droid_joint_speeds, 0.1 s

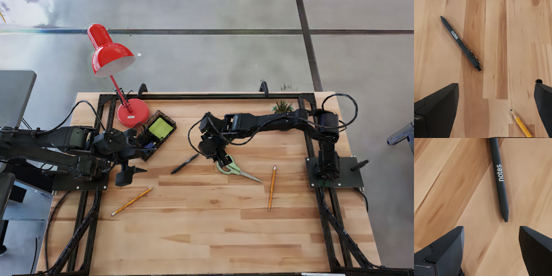R joints -12 114 81 -31 -10 -41, 70 10 74, -7 47 -88, 86 47 18, 37. L joints -2 44 42 -48 -2 -3, -4 227 175, 0 -64 -77, -100 -2 1, 51. Camera -305 23 1026, 42 -2 -91, -2 -100 1

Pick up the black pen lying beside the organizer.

[-0.07, 0.96, 1.47, -1.08, -0.24, -0.43, 0.55, -0.26, -0.52, -0.31, 0.16, 0.12, 0.20, 0.37]
